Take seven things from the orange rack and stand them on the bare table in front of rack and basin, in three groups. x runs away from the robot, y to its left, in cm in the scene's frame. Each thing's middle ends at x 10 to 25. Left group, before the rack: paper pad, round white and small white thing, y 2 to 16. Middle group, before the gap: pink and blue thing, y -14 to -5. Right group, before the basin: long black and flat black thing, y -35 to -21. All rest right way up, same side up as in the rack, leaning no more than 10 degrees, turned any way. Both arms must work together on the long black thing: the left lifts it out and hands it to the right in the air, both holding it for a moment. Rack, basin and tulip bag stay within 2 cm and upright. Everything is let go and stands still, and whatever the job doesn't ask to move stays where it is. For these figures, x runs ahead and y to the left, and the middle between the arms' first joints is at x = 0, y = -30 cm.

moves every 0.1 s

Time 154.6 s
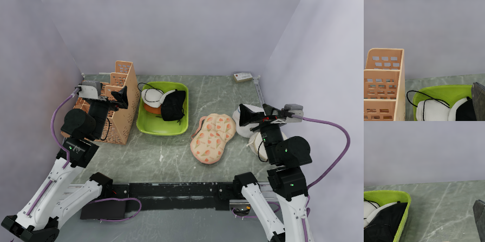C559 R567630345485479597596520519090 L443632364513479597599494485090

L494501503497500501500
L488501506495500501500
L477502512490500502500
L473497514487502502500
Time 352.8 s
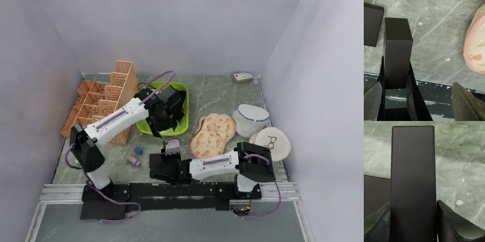C559 R494715334479545587597503522030 L490689348511597522589481541058

R528518492495515496490 L487458502506501497500
R531524490494515495490 L488474500503501500500
R531526489494514495490 L489489499
R524526492496510496490 L489502497499502504500
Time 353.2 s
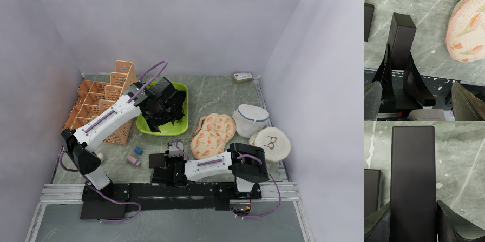C559 R500720333490548587599501511030 L489679349516595527588474540058

R516524495498507498490 L490506498498502505500
R510522496498504499490 L492505499499502504500
R509516496 L492505499499502504500
R508516496 L493505500499501503500
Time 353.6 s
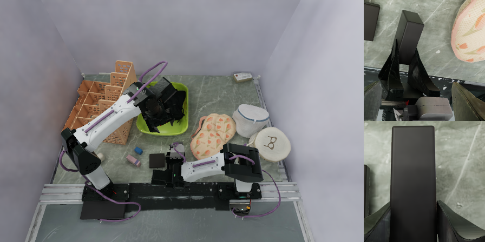C559 R501725332495549587600501505030 L488679348514595527589476539058

R510517496 L495504500
R510519496499500497490 L497504499
R511520496499500497490 L499504499
R510519496 L499503499
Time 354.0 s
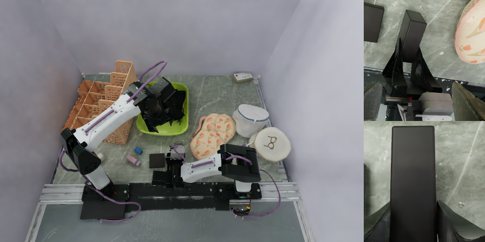C559 R501727332495549587600502505030 L487680349513596526589477539058

R509518496 L500503499
R509515496499500497490 L500502499
R510512496499500497490 L500502499
R510510496499500497490
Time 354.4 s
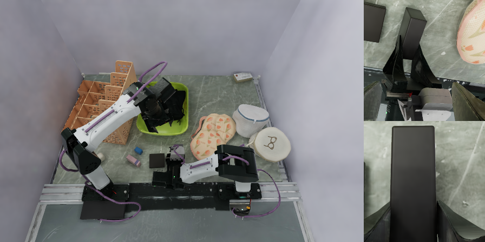C559 R501730332494549587600502505030 L487680348513596526589478539058

R511509497499500496490
R511509496499500496490
R512509496499500496490
R511508497499500496490
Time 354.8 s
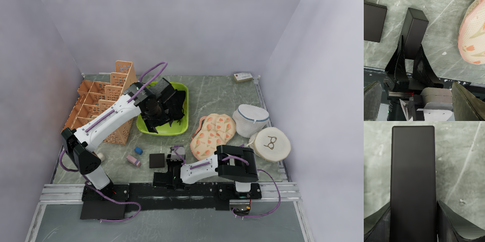C559 R502731332495549587600502505030 L487681348512596526589478539058

R508506498499501497490
R506505498498501497490
R505505498498500498490
R504505498498500498490
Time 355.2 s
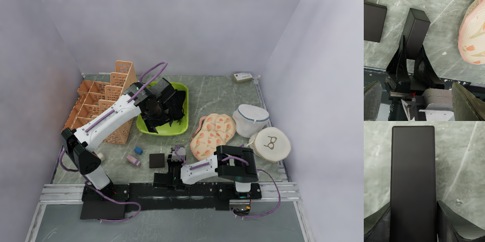C559 R502731332495548587600502504030 L487681348512596526589478539058

R504504498498500498490
R504504498498500498490
R504504498498499498490
R503504498498499497490
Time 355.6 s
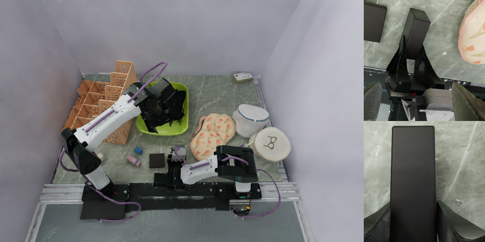C559 R503731332495548587600502504030 L487681348512596526589478539058

R503504498498499497490
R503504498
R503504498
R503504498
R503504498
R503504498
R502504498
R502503499
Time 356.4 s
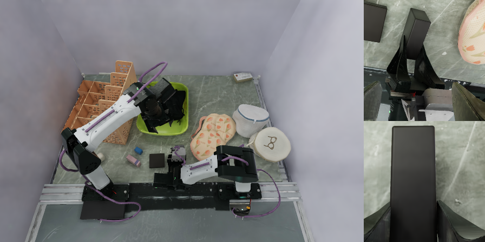C559 R503731332495548587600501505030 L487681348512596526589478539058

R502503499
R502503499
R502503499
R502503499
R502503499
R502502499
R502502499
R502503499
R502502499
R502502499499500500526
R502503499499500500526
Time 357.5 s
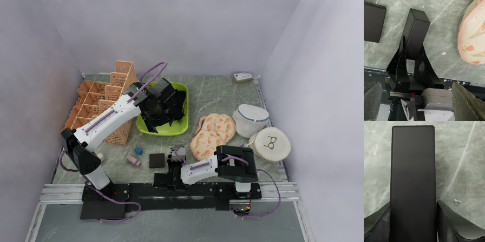C559 R504732331496550586600498505041 L487680348513596526589478539058

R501502499499500500524
R490491504503501505500
R489490504503501506500
R489490504503501505500
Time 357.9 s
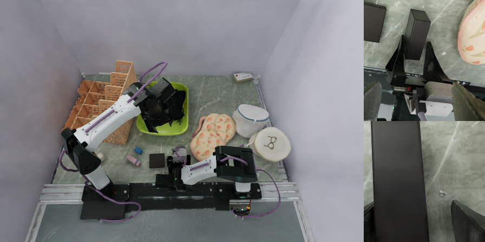C559 R506734331498552585600496506054 L487680348513596526589478539058

R489491503503501505500
R489482500503501505500
R489473497502501505500
R490455490503501506500
R490440483503501507500
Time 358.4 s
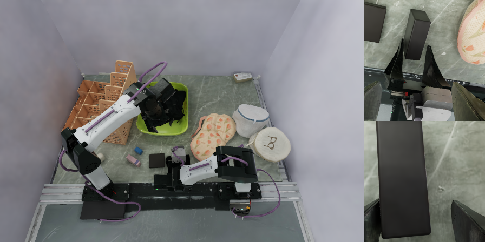C559 R506730328499553585600493506054 L487680348513596526589478539058

R497432481504501508500
R505432483504501507500
R516438487504502505500
R520441488504502504500
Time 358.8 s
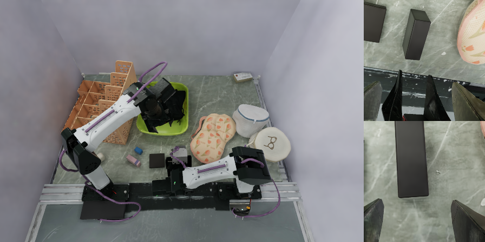C559 R506716323497553585600496507054 L487680348513596526589478539058

R513454493504502505500
R507467498503502505500
R502479502503502505500
R498484503503501506500
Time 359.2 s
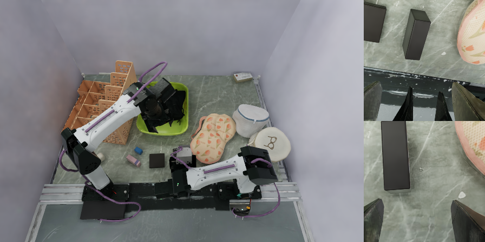C559 R510708320499552585600493505054 L487680348513596526589478539058

R494485503503501507500
R492485502503501508500
R492486502503500508500
R494488502503500506500
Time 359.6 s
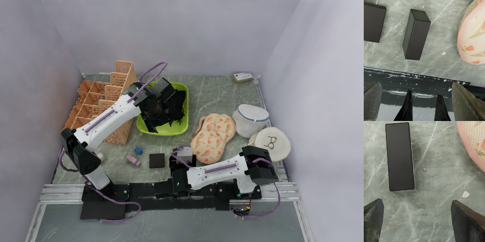C559 R509706320498552585600497504054 L487680348513596526589478539058

R497492503503500504500
R497495503503499502500
R498498502
R499499501
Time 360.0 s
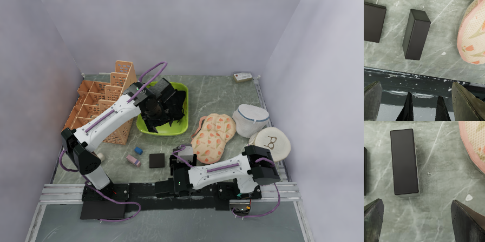C559 R509704321497551586600500504054 L487680348513596526589478539058

hold
hold
hold
hold
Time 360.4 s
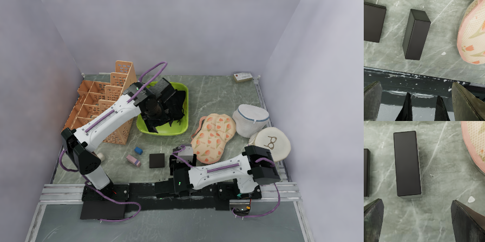C559 R508704321496550587600501505054 L487680348513596526589478539058

hold
R501502500
R502502500
R502502500
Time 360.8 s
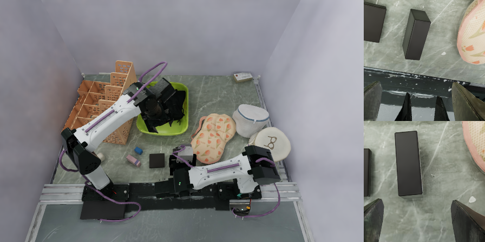C559 R508704321495550587600501505054 L487680348513596526589478539058

R502502500
R502502500
R502502500
R502502500
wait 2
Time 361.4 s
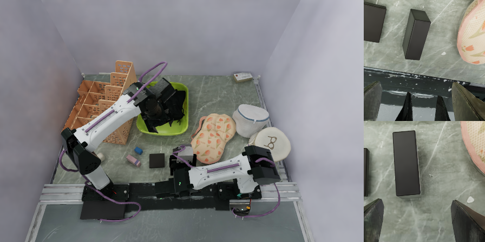C559 R509704321496550587600500505054 L487680348513596526589478539058

hold
hold
hold
hold
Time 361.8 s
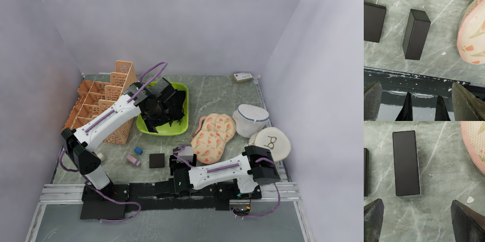C559 R509704321496550587600500505054 L487680348513596526589478539058

done
